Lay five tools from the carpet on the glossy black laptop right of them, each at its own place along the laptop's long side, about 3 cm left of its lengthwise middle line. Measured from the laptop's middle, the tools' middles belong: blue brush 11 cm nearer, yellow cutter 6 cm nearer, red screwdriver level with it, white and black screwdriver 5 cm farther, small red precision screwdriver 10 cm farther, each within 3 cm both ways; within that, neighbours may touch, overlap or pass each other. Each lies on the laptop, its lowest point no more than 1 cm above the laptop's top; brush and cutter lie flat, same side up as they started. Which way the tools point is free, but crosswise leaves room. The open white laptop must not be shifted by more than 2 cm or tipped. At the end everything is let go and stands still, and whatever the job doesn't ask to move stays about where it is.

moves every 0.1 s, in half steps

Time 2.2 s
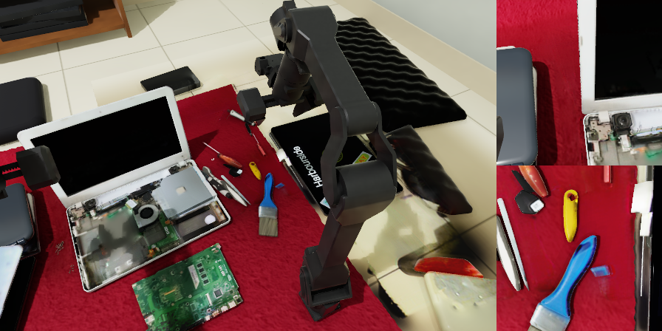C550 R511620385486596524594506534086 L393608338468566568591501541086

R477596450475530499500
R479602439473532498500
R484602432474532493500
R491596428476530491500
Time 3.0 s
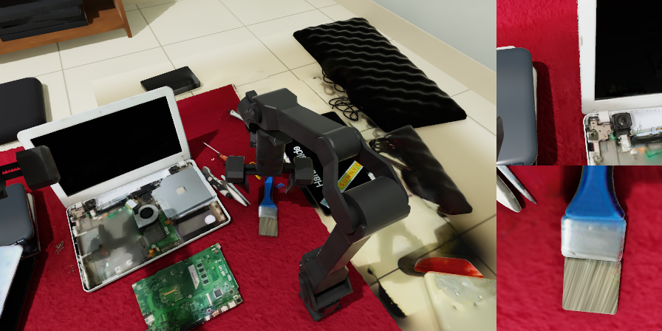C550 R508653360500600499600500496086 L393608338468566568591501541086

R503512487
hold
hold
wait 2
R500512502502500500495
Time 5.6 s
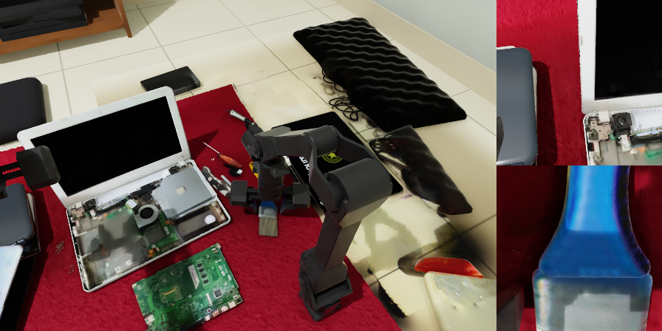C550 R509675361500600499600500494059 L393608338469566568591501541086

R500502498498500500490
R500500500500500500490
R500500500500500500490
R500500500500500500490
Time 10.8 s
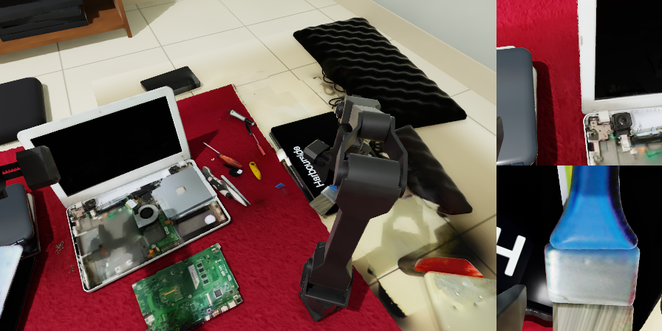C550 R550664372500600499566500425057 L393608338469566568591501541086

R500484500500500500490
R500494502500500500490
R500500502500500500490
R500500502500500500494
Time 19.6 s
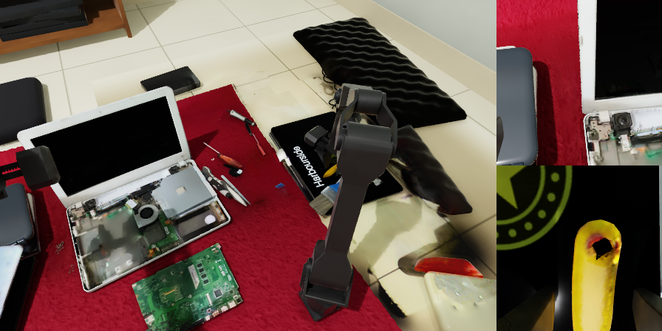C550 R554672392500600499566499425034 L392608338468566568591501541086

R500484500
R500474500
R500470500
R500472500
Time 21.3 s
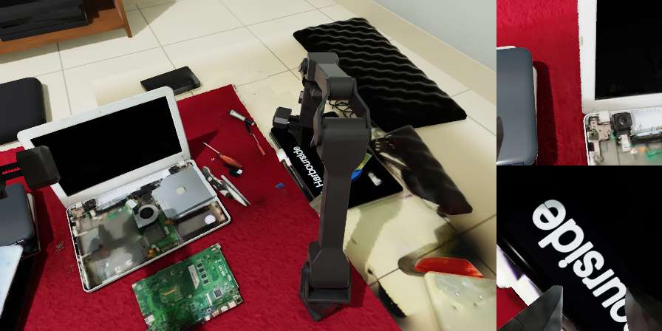C550 R533661409500600502597501477027 L392608338468566568591501541086

R374490553504414499500
R378492542504420499500
R394496529504432497500
R416498518504448499500
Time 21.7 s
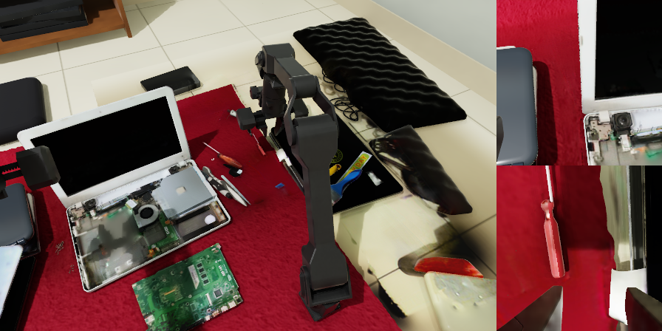C550 R510660416498600503596500529027 L392608338468566568591501541086

R449500509502468500500
R478500503500486500500
hold
hold
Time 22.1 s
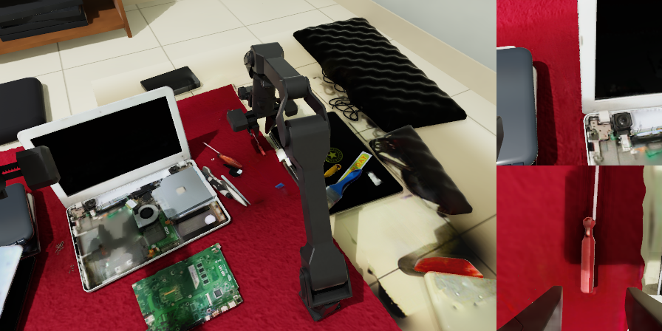C550 R506660417498600504592500539027 L392608338468566568591501541086

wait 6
R500514500
R502524498
R502532498
R502530498
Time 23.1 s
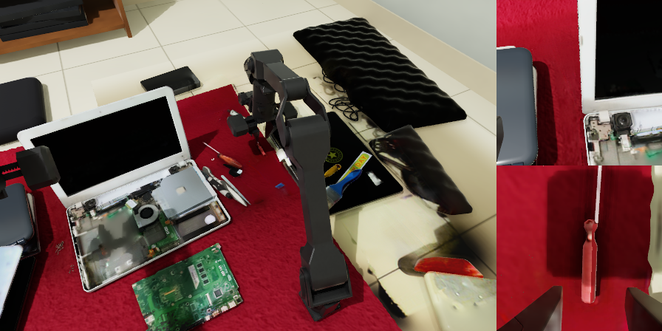C550 R506664416498600503592500539027 L392608338468566568591501541086

R502528498500498500500
R504530497
R502524500
R500526500
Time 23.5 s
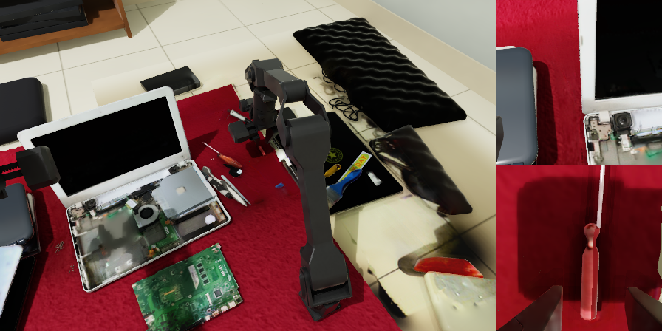C550 R506670416498600504592500539027 L392608338468566568591501541086

R498528502
R500530502
R500518502
R500514500
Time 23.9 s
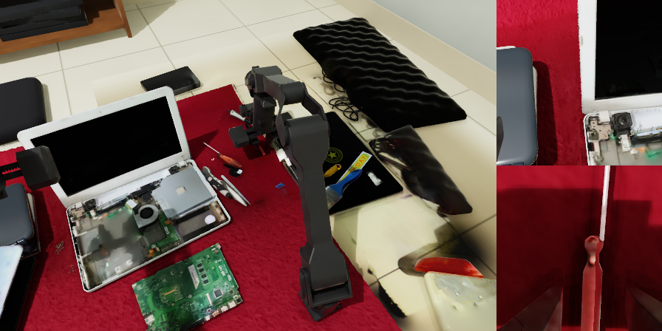C550 R506674416498600504592500539027 L392608338468566568591501541086

R500514500
R500512500500500500495
R500506500500500500495
R500502500500500500490
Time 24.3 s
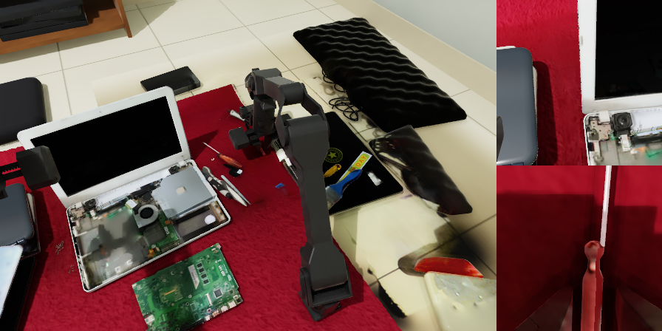C550 R506676416498600504592500539019 L392608338468566568591501541086

R502502498500500500490
R502502500500500500495
R500504500500500500495
R502502500500500500495
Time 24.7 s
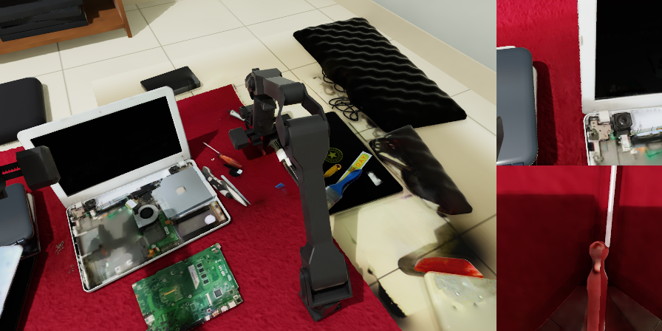C550 R506676416498600504592500539006 L392608338468566568591501541086

R500500498500500500495
R502490498500500500495
R500476498500500500495
R502470498500500500505
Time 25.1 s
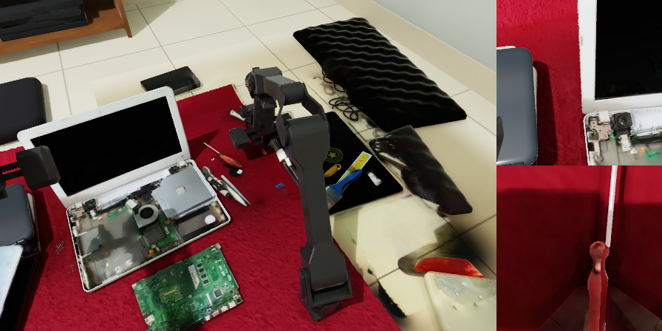C550 R506674416498600503592500539006 L392608338468566568591501541086

R500464502
R500466500
R500466500
R500468500
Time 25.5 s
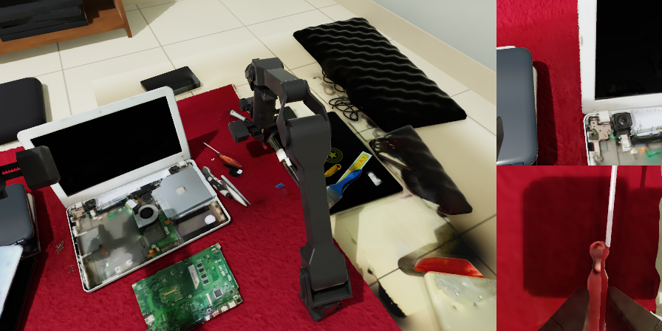C550 R506668416498600504592500539006 L392608338468566568591501541086

R500474500
R500484500
R500492500
hold
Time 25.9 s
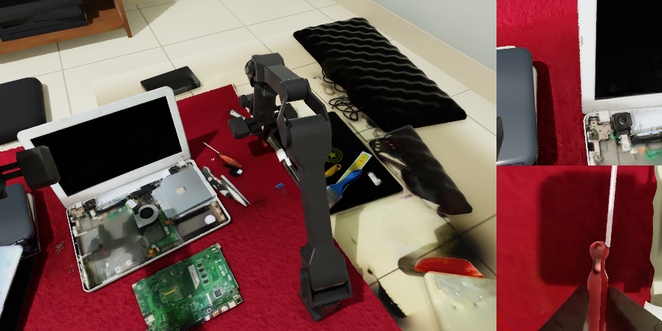C550 R506665416498600504592500539006 L392608338468566568591501541086

hold
R500496502
R500496502
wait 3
R502500502500502500500
R509500504498512500500
R520498508500526500500
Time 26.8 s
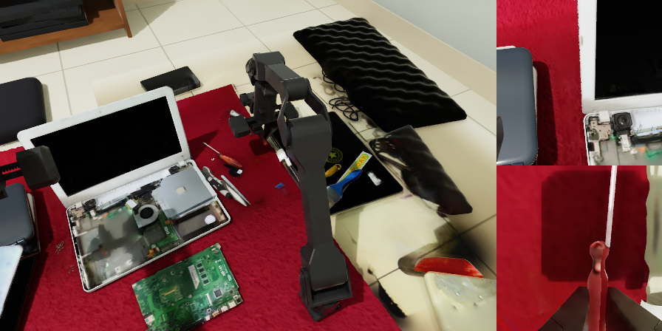C550 R507665417498600504594500535006 L392608338468566568591501541086

R527500513500538500500
R536502517498548500500
R543500518498554500500
R548500516498560502500
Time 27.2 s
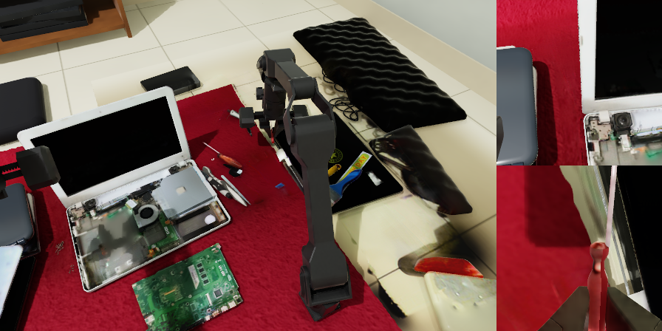C550 R514665420500600504600500501006 L392608338468566568591501541086

R550502516500564502500
R555500517500568500500
R552502516498566500500
R550502512498562502500
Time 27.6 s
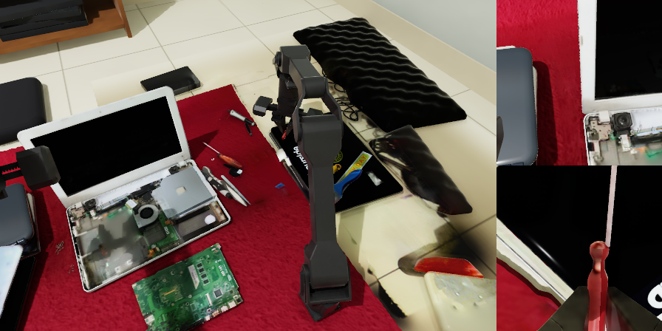C550 R525664423502600503590500457006 L392608338468566568591501541086

R549500510500558502500
R543502509500552500500
R536502507500544500500
R526500505500532500500
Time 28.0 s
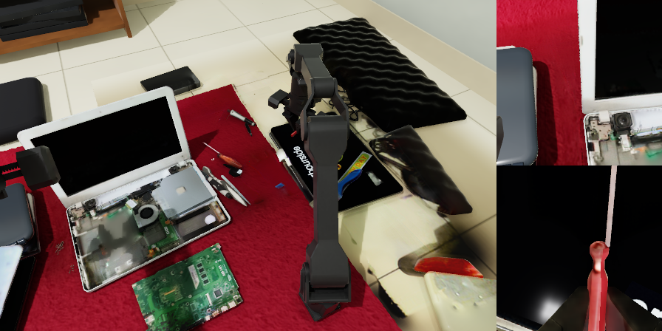C550 R533665425503600503571500429006 L392608338468566568591501541086

R515500503500520500500
R508500500500508500500
hold
hold
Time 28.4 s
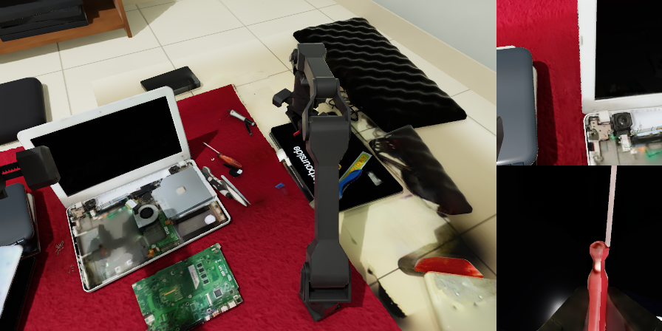C550 R534665425504600502566499425006 L392608338468566568591501541086

hold
hold
R500512500
R500526500
R500530502
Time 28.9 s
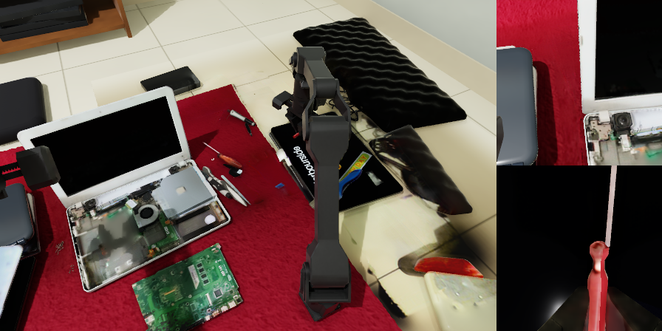C550 R534667425504600503566500425006 L392608338468566568591501541086

R500526502
R500518500
R500514500
R500512500
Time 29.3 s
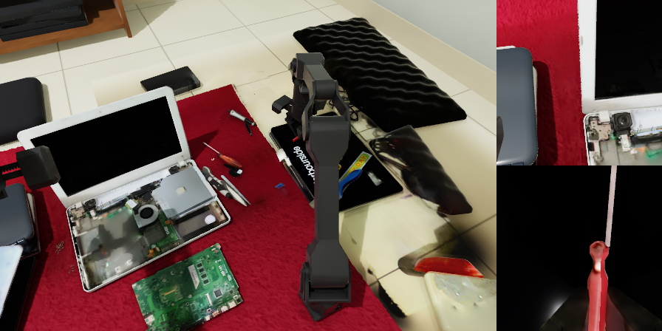C550 R534671425504600503566500425006 L392608338468566568591501541086

R500510500
R500506500
R500502500500500500518
R500502500500500500518
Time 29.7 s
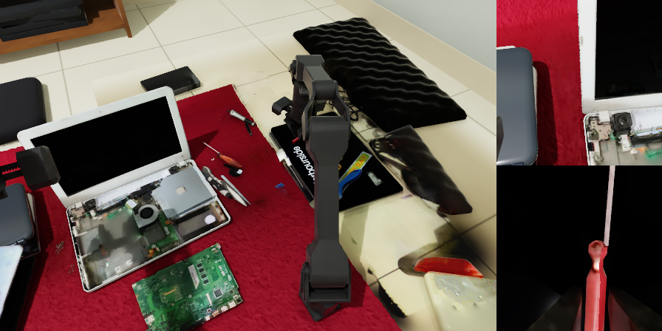C550 R534672425504600503566500425019 L392608338468566568591501541086

R500498500500500500512
R500496500
R500486498
R500474500
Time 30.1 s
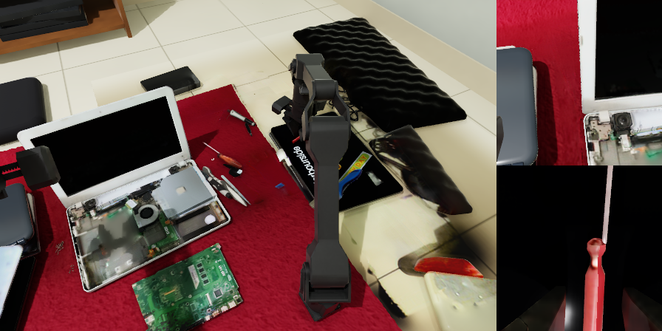C550 R534670425504600502566499425025 L392608338468566568591501541086

R500468500
R500470500
R500474498500500500514
R500474498500500500514
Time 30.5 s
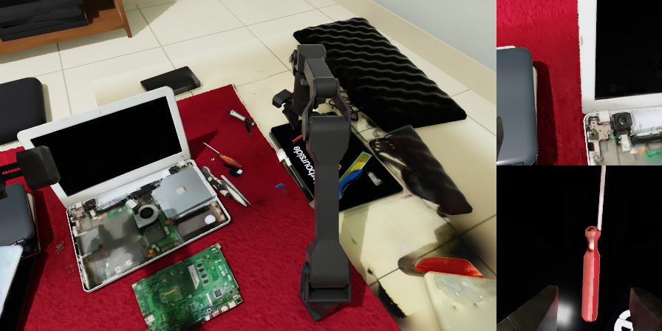C550 R534665425504600502566499425036 L392608338468566568591501541086

R500484500500500500507
R500494500
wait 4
R496500501500498500500
R487500499500490500500
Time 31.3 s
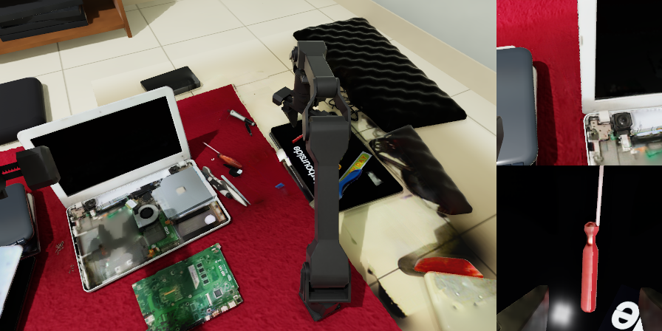C550 R534663425504600502567499426039 L392608338468566568591501541086

R477496499502480502500
R465494497505468503500
R456492495507458503500
R445492491507450503500
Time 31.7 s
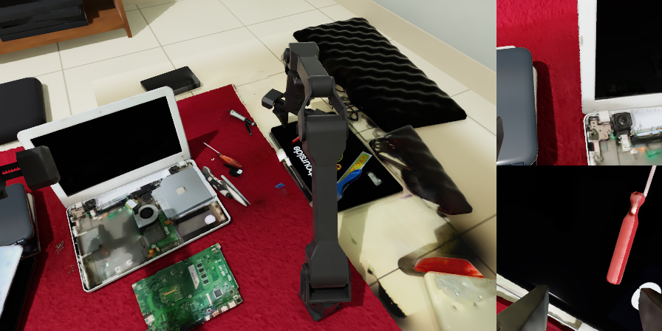C550 R527662424501600506583502444039 L392608338468566568591501541086

R440492486507442503500
R433490483509436502500
R430492480511432502500
R429490474513430501500
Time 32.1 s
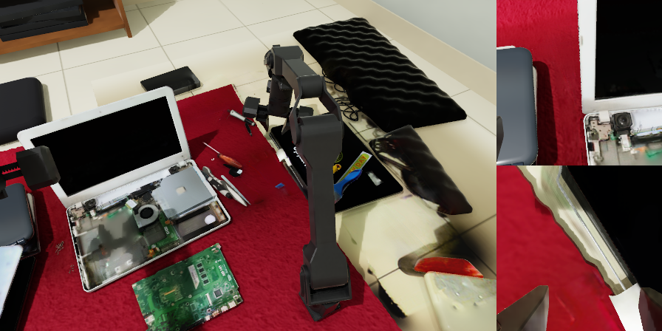C550 R514661420495599511599507486039 L392608338468566568591501541086

R428492470513428501500
R430492468515428501500
R431492465515428501500
R437494462515432501500
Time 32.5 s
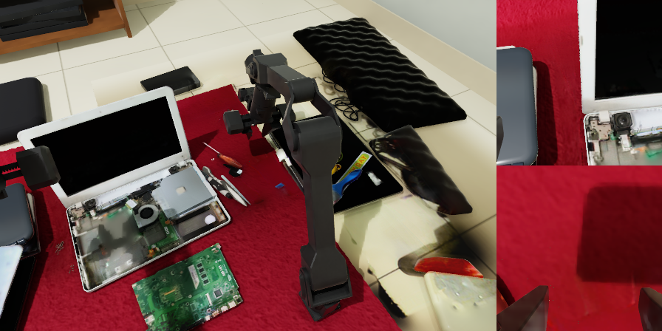C550 R500659413486598515593508536039 L392608338468566568591501541086

R443496461514436499500
R447496462514440499500
R454496465514446499500
R460498467513454501500
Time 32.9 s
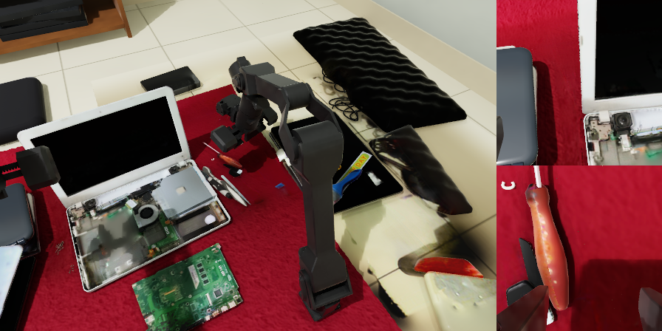C550 R490659406479596516571504570039 L392608338468566568591501541086

R470498474510462500500
R477498480508472500500
R489498488504484499500
R495498495502494502500
